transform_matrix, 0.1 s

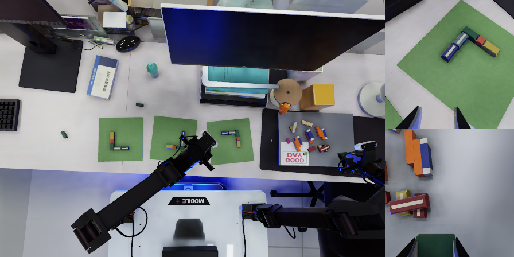R 236 -644 81, 49 19 -85, 19 -98 -11, 30. L 288 -75 105, 39 -58 -72, -74 -66 13, 28. Camera 273 4 958, 9 -3 -100, -1 -100 3
right matrix: 0.852 0.194 0.487 0.236 0.112 -0.975 0.192 -0.644 0.512 -0.109 -0.852 0.081; gripper: 0.030
left matrix: 0.545 -0.741 0.393 0.288 -0.480 -0.660 -0.578 -0.075 0.687 0.126 -0.715 0.105; gripper: 0.028

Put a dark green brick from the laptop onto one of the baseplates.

right matrix: 0.859 0.140 0.492 0.240 -0.019 -0.952 0.305 -0.569 0.512 -0.272 -0.815 0.098; gripper: 0.000
left matrix: 0.664 -0.580 0.473 0.274 -0.105 -0.698 -0.709 -0.048 0.741 0.421 -0.524 0.131
